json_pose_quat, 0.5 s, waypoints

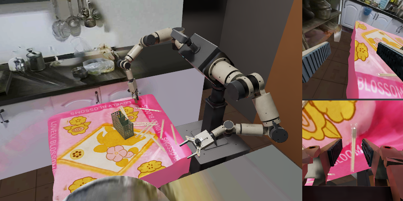R 435 -232 84, -17 14 -98, -52 -85 -3, 37. L 364 456 145, 93 2 -36, 13 -95 28, 76. Camera 851 1239 1125, -29 -77 -56, -94 35 0
{"right": {"position": [0.435, -0.232, 0.084], "rotation": [0.043, -0.957, 0.269, 0.101], "gripper": 0.037}, "left": {"position": [0.364, 0.456, 0.145], "rotation": [0.083, 0.813, 0.134, 0.560], "gripper": 0.076}}

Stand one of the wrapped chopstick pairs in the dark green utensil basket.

{"right": {"position": [0.427, -0.232, 0.081], "rotation": [0.036, -0.950, 0.287, 0.116], "gripper": 0.036}}
